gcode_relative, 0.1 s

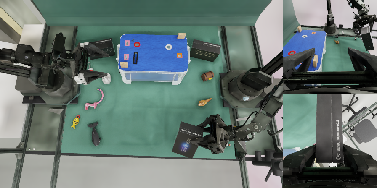R -249 -168 175, -12 78 -61, -79 30 53, 51. L -3 178 290, 2 -100 -7, -100 -2 8, 74. Camera -302 24 873, 30 2 -95, 2 -100 -1

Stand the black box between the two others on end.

T1 G91 G1 X-2.6 Y6.8 Z0.2 A0.4 B-3.4 C2.1 S8.2
